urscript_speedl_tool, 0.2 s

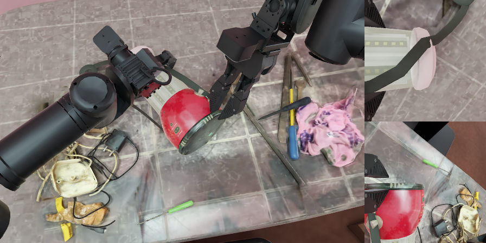R 84 608 279, -33 86 -39, -64 10 76, 20. L -75 715 419, 9 93 36, 75 -31 59, 97. Camera 761, 0 92 38, 100 0 0

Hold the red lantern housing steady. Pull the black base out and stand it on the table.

speedl(in_tool([-0.002, 0.005, 0.004, 0.00, 0.00, 0.00]), a=5) # right
rq_move(208) # right
speedl(in_tool([0.017, 0.002, -0.001, -0.02, 0.04, 0.02]), a=5) # left
rq_move(122) # left
